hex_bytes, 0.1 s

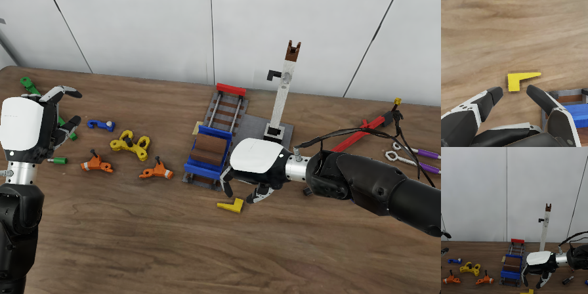R 36 708 253, -14 96 -23, -94 -5 34, 29, tips -9 130 178, -6 181 173, -12 129 110, -34 125 105, -51 127 109. L -299 583 401, 53 59 61, 17 -78 60, 37, tips 54 126 171, 50 185 164, 41 132 105, 62 128 97, 78 128 96. Camera 759, -1 88 47, 100 1 0

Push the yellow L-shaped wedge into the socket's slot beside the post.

8068027FD8017F77F8A9580080080080080080080080080080080080080080080080080080080080080095E800800800800800800800800800800800800800800800
